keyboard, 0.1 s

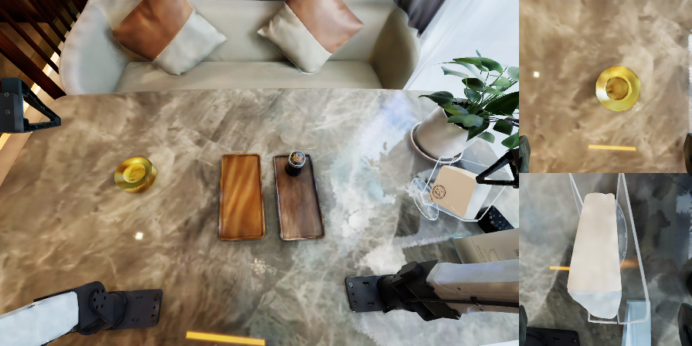R 509 370 171, -19 97 14, 98 20 -2, 97. L -358 253 207, -1 90 44, 100 -2 6, 98. Camera 544, 3 90 44, 100 -3 0

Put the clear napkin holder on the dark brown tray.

R> a1 f7 w1
